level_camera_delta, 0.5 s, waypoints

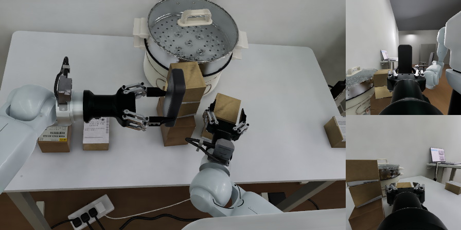R 286 757 542, 29 17 94, 96 0 -29, 82. L 92 613 421, 100 0 10, 10 0 -100, 62. Camera 915, 13 83 54, 99 -16 0

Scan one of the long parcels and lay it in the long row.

R499556500499498500501 L500500500500500500459
